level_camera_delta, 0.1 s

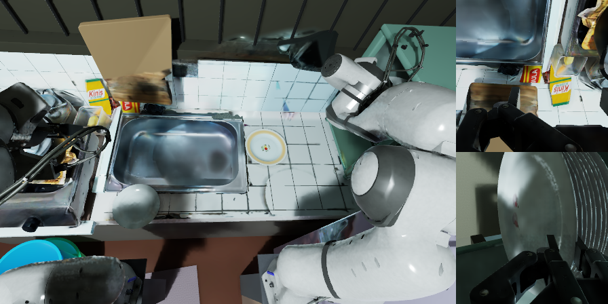R 622 608 583, 84 52 14, -51 86 -9, 23. L -386 538 336, -4 86 51, -100 -1 -7, 88. Camera 1054, 8 87 48, 100 -9 0

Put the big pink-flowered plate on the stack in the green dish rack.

R483497495497499515499 L500500500500500500501
